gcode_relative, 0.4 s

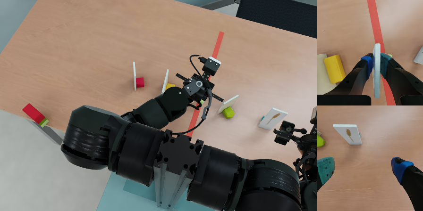R 255 -292 221, 64 -2 -77, -3 -100 0, 74. L 366 5 107, 54 -4 -84, -21 -97 -9, 5. Camera -108 -5 970, 38 13 -92, 33 -95 0

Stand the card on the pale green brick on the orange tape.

T1 G91 G1 X0.0 Y0.0 Z0.0 A0.0 B0.0 C0.0 S74.3
T2 G91 G1 X0.4 Y-1.6 Z-13.5 A0.1 B0.3 C-0.9 S0.0
